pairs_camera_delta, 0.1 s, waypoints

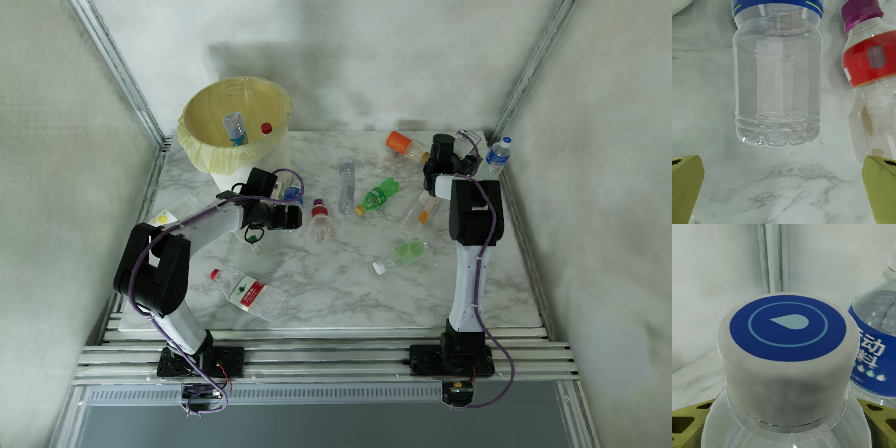R 405 -224 1128, 72 -43 54, 66 65 -36, 60. L -153 -10 1020, 27 12 96, 96 -3 -26, 81. Camera 963, 1 -51 -86

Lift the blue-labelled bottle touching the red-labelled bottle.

R: position x=+0 y=+2 z=+2 rotation rx=-0.6 ry=-0.2 rz=+0.2 grip=-41 | L: position x=+5 y=-5 z=+39 rotation rx=+1.3 ry=-3.7 rz=+1.4 grip=+1
